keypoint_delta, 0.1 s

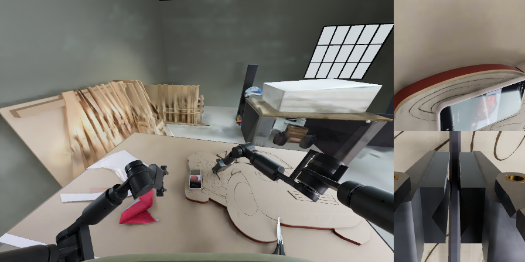R 134 699 630, -18 88 44, 94 2 34, 5. L -181 616 480, 10 86 50, 0 -50 87, 76. Base. Camera 751, 0 50 87, 100 0 0

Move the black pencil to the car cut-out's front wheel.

R512476486505499504495499500 L500500500500498504499503496 B500500501
